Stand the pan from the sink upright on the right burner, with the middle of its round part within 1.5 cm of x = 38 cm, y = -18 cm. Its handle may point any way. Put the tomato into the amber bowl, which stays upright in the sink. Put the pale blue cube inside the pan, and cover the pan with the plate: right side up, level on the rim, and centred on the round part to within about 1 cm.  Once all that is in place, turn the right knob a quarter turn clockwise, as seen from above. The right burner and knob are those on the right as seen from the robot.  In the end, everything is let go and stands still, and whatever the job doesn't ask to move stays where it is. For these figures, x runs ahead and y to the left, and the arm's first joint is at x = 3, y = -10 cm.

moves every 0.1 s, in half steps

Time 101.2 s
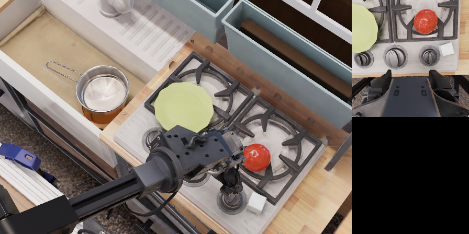C566 R514687311504599515426493567056

R518504513496502501500
R534510525490504503500
R562524547485508508500
R582536558479510509500
R568534548481508509500
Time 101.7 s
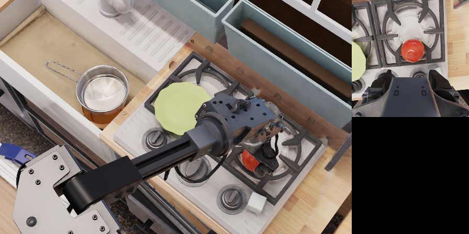C566 R529690320505600505430500572056

R546528535487506508500
R519516517493502507500
R501508506
R494504501
R494502501
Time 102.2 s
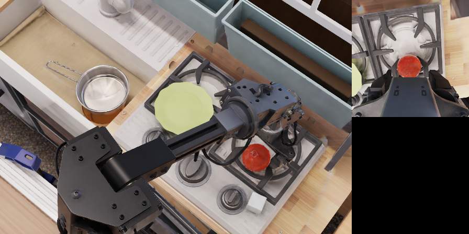C566 R534692323502600501432501573056

R494502501
R496502501
hold
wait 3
R499518496500502500500
R499536492500504502500
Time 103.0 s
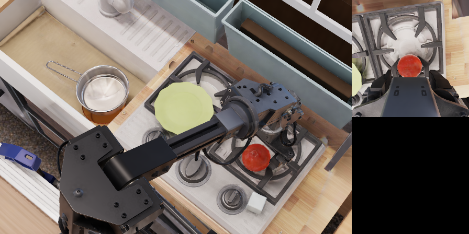C566 R534694323502600500432501573056

R497550492
R495558491
R495544493
R497528494
R500514498500502500480
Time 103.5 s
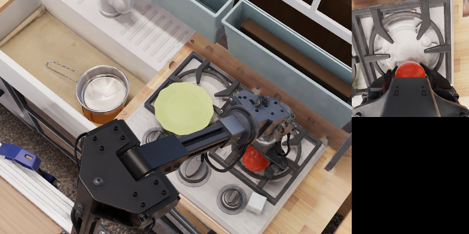C566 R533703323501600500432501573052

R499508496500502500480
R499504496500502500489
R499504496500502500495
R499504496500502500495
R499504496500502500495
R498484502502500500505
R499464508
R489446510502516498500
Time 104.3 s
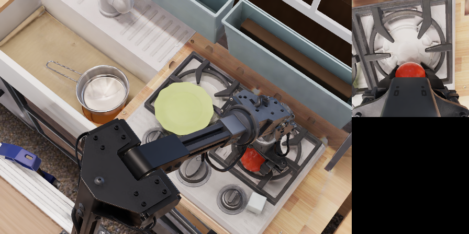C566 R532702323499600499434500575042

R477436512502532498500
R473448510502530498500
R473466506500524498500
R484482502500512500500
R492488501
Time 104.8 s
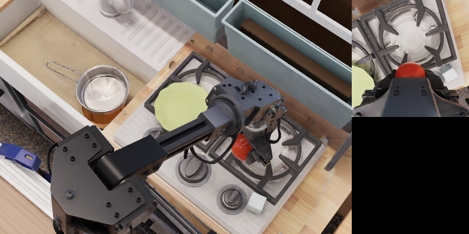C566 R528695325500600500452500588042

R496490501
R498490500
R498490500
R498490500
R500492500
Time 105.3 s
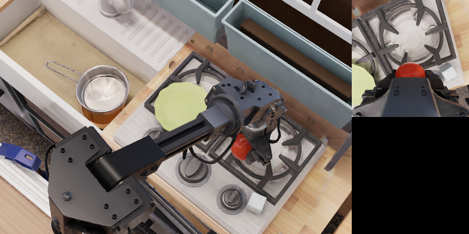C566 R528694324500600500452500588042

hold
hold
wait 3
R479502509502508498500
R460502516502514498500
R423502528502522498500
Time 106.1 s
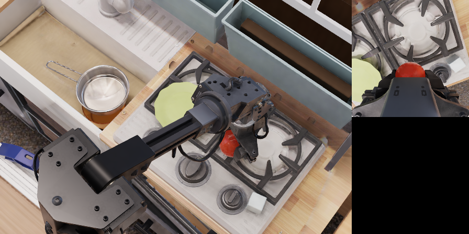C566 R521694326500600499460500592042

R400504536502532498500
R386504538500530498500
R387504540502530498500
R390514537500526500500
R396522534498520500500
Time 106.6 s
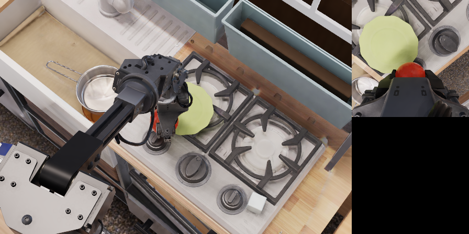C566 R496695335500600500488500599042

R421534526498512500500
R444546519500506500500
R473550506
R490546498
R500532498
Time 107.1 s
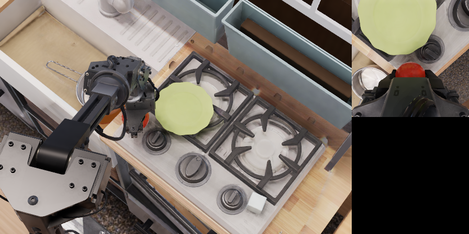C566 R484703339501600502494498600042

R502522498
R502514500498502500514
R500510500498500500512
R500508500498500500507
R502508500
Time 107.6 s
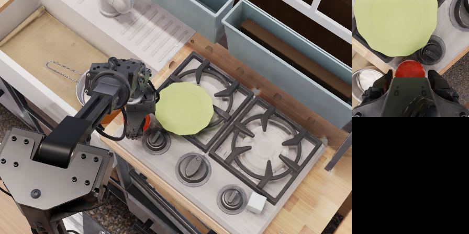C566 R484704339500600501494499600053

R500508500
R500508500
R502506500
hold
hold
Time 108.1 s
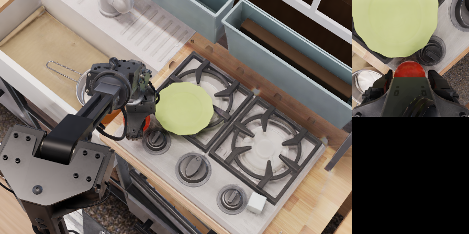C566 R484705339500600501494499600053

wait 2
R501478504502500498500
R502454510504502499500
R493438521504498499500
R485430535506494499500
R465458564502486500477
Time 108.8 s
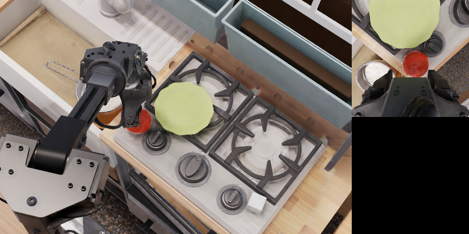C566 R482698341500600499493501600053

R451490586500480500477
R444516596498480498488
R441534590496482499500
R446554581498486500500
R448576569500492500500
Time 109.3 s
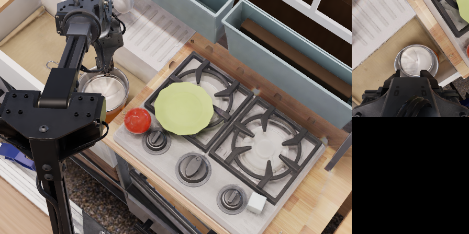C566 R469702366500600501479499598031

R463570546
R472554531
R484524517
R493506507
R498498502
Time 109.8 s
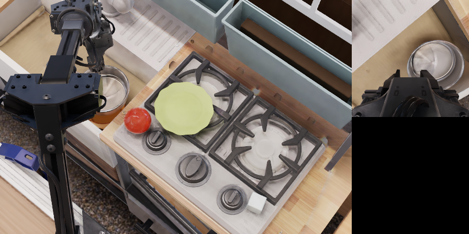C566 R464712371500600500478500597031

R498496502
R498496502
R498496502
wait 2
R506516497498502500500
R511532492496506499500
R511550492496506499500
R507560493
R505546495
